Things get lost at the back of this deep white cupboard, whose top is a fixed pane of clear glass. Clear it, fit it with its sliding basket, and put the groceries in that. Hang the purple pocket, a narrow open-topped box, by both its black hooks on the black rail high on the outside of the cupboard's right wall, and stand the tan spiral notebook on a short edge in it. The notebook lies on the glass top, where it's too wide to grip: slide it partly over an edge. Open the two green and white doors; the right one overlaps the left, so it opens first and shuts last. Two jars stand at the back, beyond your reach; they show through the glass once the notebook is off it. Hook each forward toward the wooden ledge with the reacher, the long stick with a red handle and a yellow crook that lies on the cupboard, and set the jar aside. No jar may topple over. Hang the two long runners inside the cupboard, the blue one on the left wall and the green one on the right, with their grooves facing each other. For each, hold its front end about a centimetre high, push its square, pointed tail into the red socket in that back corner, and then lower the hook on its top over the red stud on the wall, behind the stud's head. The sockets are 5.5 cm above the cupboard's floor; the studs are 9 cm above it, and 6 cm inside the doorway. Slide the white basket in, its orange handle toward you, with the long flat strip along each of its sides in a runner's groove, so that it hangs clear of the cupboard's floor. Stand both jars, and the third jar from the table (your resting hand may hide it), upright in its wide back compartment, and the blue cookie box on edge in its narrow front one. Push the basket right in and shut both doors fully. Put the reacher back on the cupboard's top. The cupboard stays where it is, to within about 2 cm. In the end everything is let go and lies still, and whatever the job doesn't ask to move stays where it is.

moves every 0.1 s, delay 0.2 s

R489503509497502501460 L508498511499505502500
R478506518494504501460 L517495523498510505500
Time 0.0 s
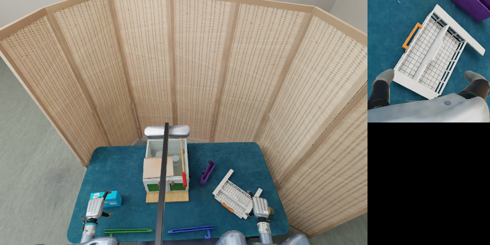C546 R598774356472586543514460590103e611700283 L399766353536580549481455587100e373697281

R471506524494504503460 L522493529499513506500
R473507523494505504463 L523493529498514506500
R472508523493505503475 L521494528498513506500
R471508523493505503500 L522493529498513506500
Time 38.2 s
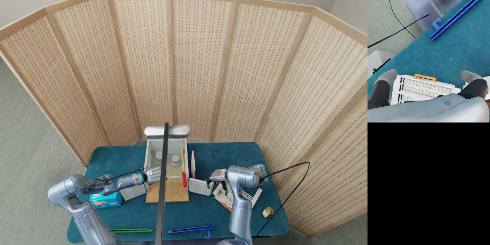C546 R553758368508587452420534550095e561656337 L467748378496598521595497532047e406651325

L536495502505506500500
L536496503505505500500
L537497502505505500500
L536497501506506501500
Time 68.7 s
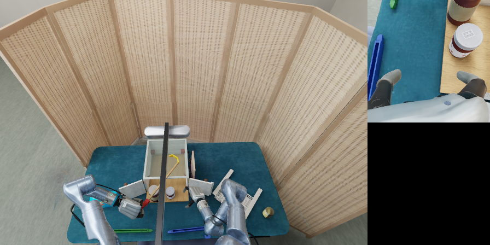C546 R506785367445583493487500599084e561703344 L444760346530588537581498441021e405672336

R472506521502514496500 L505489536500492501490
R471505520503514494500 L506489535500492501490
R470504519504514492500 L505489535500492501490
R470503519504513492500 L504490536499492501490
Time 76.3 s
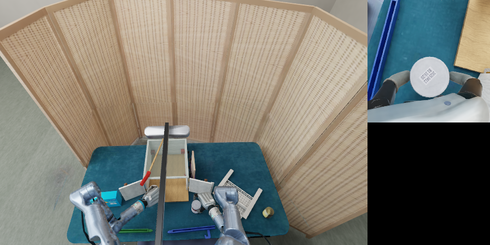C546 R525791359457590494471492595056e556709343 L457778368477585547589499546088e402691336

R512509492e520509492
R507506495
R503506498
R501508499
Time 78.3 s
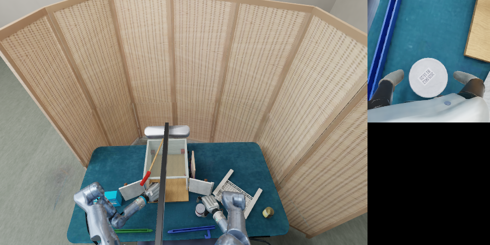C546 R531797357456590495470491595075e565715339 L457783378477585547588497548089e405694338

R516488491501500503500e523496492 L498504503500499501460
R522489482501500507500e535503482 L500501500500499500460
R530495476501501506500 L502500499500500499460
R527500473501500505500 L502500499500500499460
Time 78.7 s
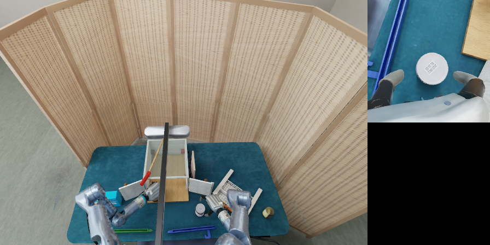C546 R536790355452588496471488595075e572711338 L456786380476585547587498549068e405696337

R522509471499499505460 L502500499500500500460
R519515471498499505460e529513468 L502500499499500500460
R511524473497499504480e524514468
R505527478497500503500
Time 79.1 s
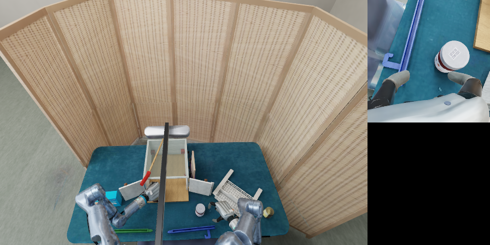C546 R547790345445583496471485595047e583716329 L456786380476585548587497549065e405697337

R499519486497500502500
R497516489498499502500 L501496497
R497516490498499502500 L501493495
R497517489e503509487 L501491496
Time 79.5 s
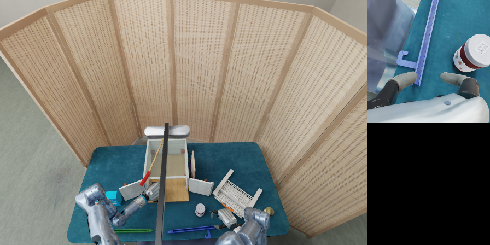C546 R549798338441581493471487595036e589721320 L456786379476585547587498549065e405696338

R498514491e503506489 L500491498
R498511493498500501500 L500492500
R499506496 L500492500
R500503498 L500492499
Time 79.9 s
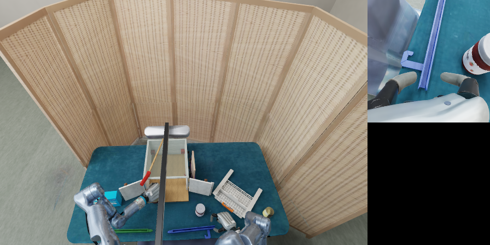C546 R548803334440579491471488595036e589725316 L456784377476586546587498549065e404694337

R500502498 L500491498
R499502498 L500491498
R499502499 L500491499
R499502499 L500493500
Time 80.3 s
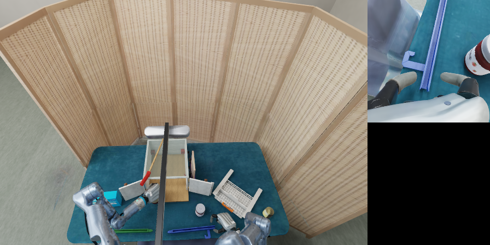C546 R548804334439579491470489595036e589725316 L456782375476586546587498549065e404693337

R500502499 L499495502
R500502499 L499496503
R500502499 L500497503
R499502499 L500497503
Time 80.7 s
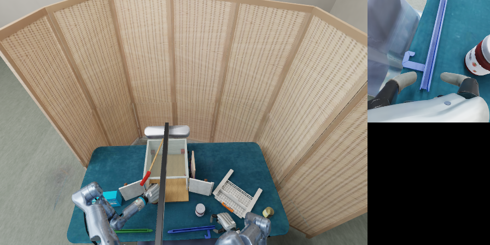C546 R548804334439579491470489595036e589725316 L456781374476586546587498549065e403692337

R499502499 L500497503
R500501499 L500497503
L500497503
L500497503
L500498502
L500498501
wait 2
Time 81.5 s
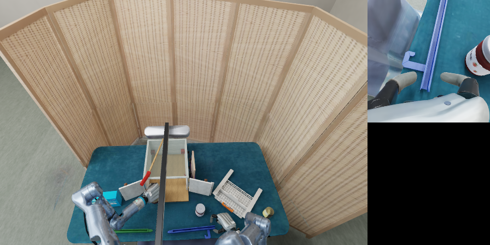C546 R548804334439579490470489595036e589725315 L456780375476585546587498549065e403692337

R500510500 L498498488
R499520500 L495497475
R499522500 L486501470500498499490
R500520500 L479503473
R500511501501500500465 L471503479499496500490
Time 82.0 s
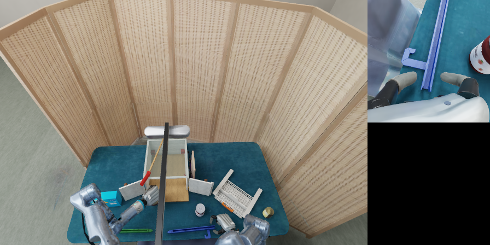C546 R548809334440579490470489595036e588728313 L455779369477584548588497548065e401694335

R500504500501500499465 L469502482499496501490
R500500501500500500488 L468502485499495501490
R500500501500500500488 L468502486499495500490
R500500501500500500488 L467502488500495500490
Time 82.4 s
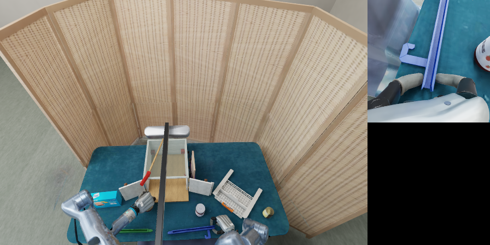C546 R548813334440579491470489595016e587731311 L446779362475585547586497551065e394696330

L466503489500495501490
L466505489500495501490
L467505488500495500490
R500487501 L473507490500496501490
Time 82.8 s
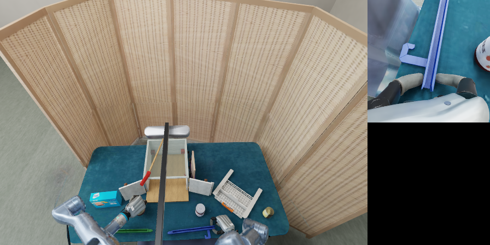C546 R548813334440579490471489595016e587731311 L432780355472585545582497557065e388696323

R500478501 L480508493500497501490
R500475502 L487506495
R500480500 L489505496500498500490
R500484500 L491504497
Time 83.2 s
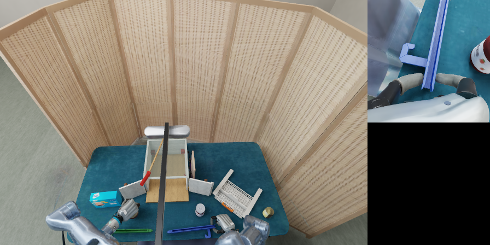C546 R548808334440579490471490595016e588728314 L423783352470585544579497561065e384697318

R500491501 L496507497
R500496501 L499509498
L499509499
L499508500
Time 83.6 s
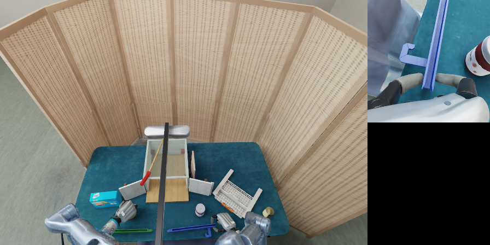C546 R548804334440579490471489595016e589725316 L420785350469585543578497562065e383699316

L499508500
L500508499
L499507499
L500504499
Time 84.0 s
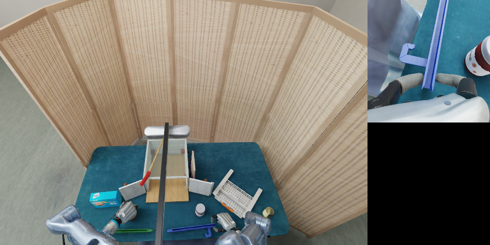C546 R548804334440579490471489595016e589725316 L420788351469585543578497562065e384701316

L500502500
hold
hold
hold
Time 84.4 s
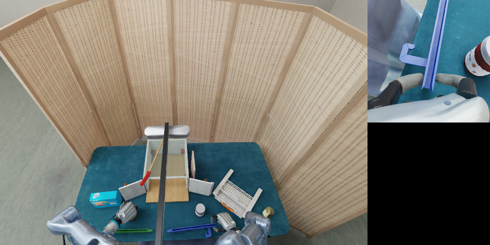C546 R548803334440579490471489595016e589724316 L420789351469585543578497562065e384703316

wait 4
R490501498495505503490 L500500500499499500533
R479502495489510505490 L500500500499499500533
R472502494486513507490 L501499500500500500525
R472500494486513507490 L499501499500501501506
R473499495486512508490 L503488493500500500500
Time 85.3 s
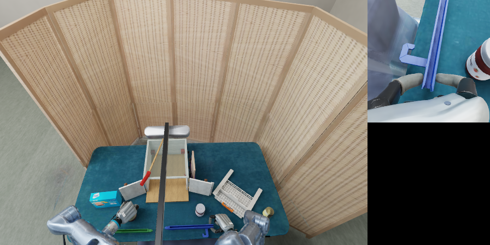C546 R543803332435575489480497598016e588724318 L420789351469585542578497563087e384702316

R473498495486511508490 L507475486499499499500
R473496495486510508490 L500477486497495492500
R473495495485510509490 L490486489495492486500
R473494497484509509490 L480492491495490486500
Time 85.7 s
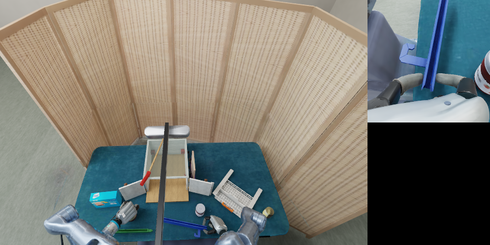C546 R534803330427567487494514599016e586724320 L422783349469585543578496563088e383700315

R475493498484508509490 L477495492496490487500
R475492499485508509490e499489509 L475499491496490488460
R476493500485508509490e499489509 L473501490495490488460
R475494502484508509490 L473504489495490487468
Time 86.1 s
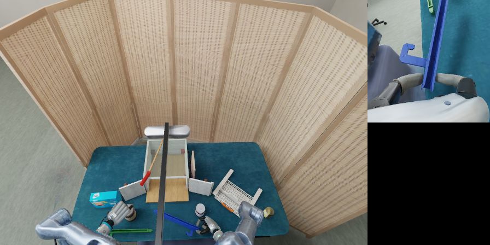C546 R522800328417553483505538592016e583721325 L416779344487593534564482574079e379696310

R476495503484508508490 L472506490495490488489
R475495505485509508490 L474510489495490488495
R474496506485509508490 L476512489495490488500
R473498509485510508490 L479515489494490487500
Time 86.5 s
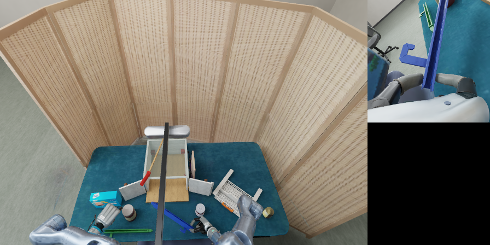C546 R512797329409539484510558581016e581716330 L406780340502597526548476585038e377696304

R473500511485511508490 L480517490494491487500
R473501514486512508490 L482519490494491488500
R473502516487512507490 L484521490494491488500
R472503518488513507490 L486523489493491488500
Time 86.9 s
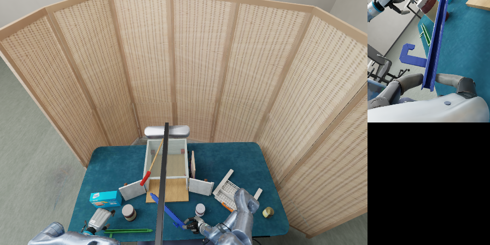C546 R502797333404526492515575564016e577713335 L399786336520596520529475592038e376701298

R470503518488514507490 L486525489492491488500
R469503519489514507490 L486525490492491488500
R469503520490514507490 L486525490493491489500
R470502521490514507490 L485525489493491488500
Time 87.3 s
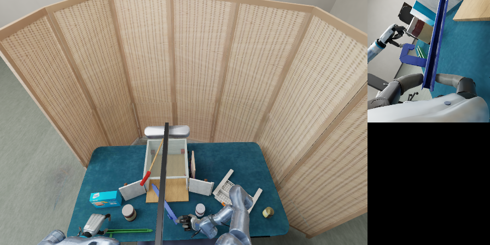C546 R493798340402519505519585549016e571712338 L395793332536592516513479597037e376707294

R470500521491513507490 L485526489492490488500
R470498521493513507490 L489517493495495495500
R470498521493513507490e484510500 L495506497
R470497521493512507490
